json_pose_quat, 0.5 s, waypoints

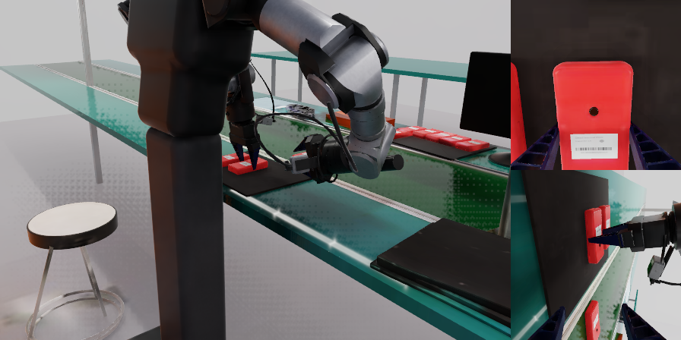R 220 -143 101, 3 94 -34, 0 34 94, 50. L 234 98 25, 23 -1 -97, -2 -100 0, 61. Camera -602 -1015 474, 58 75 -32, 79 -61 0
{"right": {"position": [0.220, -0.143, 0.101], "rotation": [0.013, 0.011, 0.820, 0.573], "gripper": 0.050}, "left": {"position": [0.234, 0.098, 0.025], "rotation": [0.003, 0.993, -0.012, 0.113], "gripper": 0.061}}

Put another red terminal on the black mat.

{"right": {"position": [0.220, -0.143, 0.100], "rotation": [0.013, 0.013, 0.824, 0.567]}, "left": {"position": [0.235, 0.098, 0.041], "rotation": [0.005, 0.993, -0.022, 0.113], "gripper": 0.085}}
